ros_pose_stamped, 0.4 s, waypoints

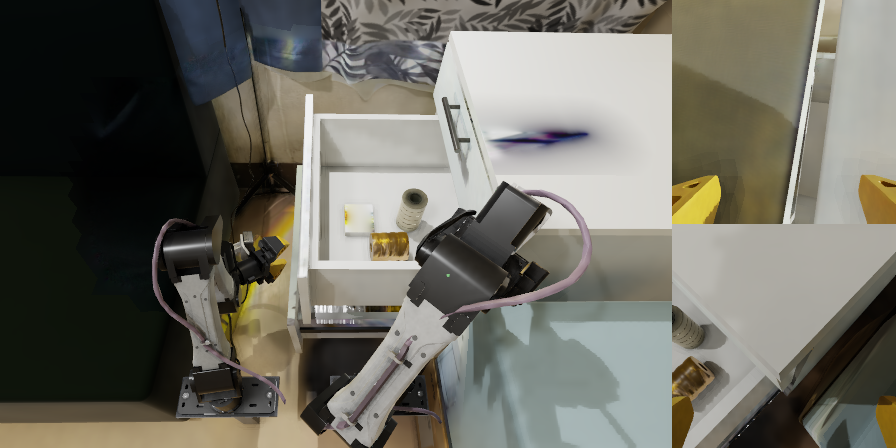R 142 -304 644, 50 -52 -70, -72 -70 1, 93. L 349 68 257, 60 -76 -26, 18 -18 97, 71. Camera -149 -45 1164, 55 -3 -84, -1 -100 2
right_pose: {position: {x: 0.1417, y: -0.3042, z: 0.6438}, orientation: {x: 0.849, y: -0.357, z: 0.358, w: 0.155}}
right_gripper: {position: 0.0930}
left_pose: {position: {x: 0.3491, y: 0.0680, z: 0.2570}, orientation: {x: 0.745, y: 0.270, z: 0.190, w: 0.579}}
left_gripper: {position: 0.0707}

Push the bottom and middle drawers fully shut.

right_pose: {position: {x: 0.1416, y: -0.3042, z: 0.6437}, orientation: {x: 0.849, y: -0.358, z: 0.357, w: 0.155}}
right_gripper: {position: 0.0936}
left_pose: {position: {x: 0.3513, y: 0.0690, z: 0.2605}, orientation: {x: 0.744, y: 0.268, z: 0.193, w: 0.581}}
left_gripper: {position: 0.0696}
